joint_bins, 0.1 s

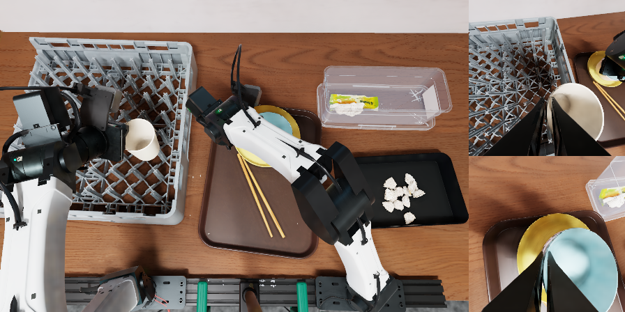R joints 44 131 104 -55 36 56, 411 -3 70, 48 -35 -80, -33 -92 20, 6. L joints 14 72 61 -45 22 21, 327 272 215, 60 -21 -77, -24 -97 7, 9. Camera 63 34 791, 34 1 -94, 0 -100 -1

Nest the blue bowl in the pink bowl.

128 129 128 128 129 127 0 128 128 128 128 128 128 0
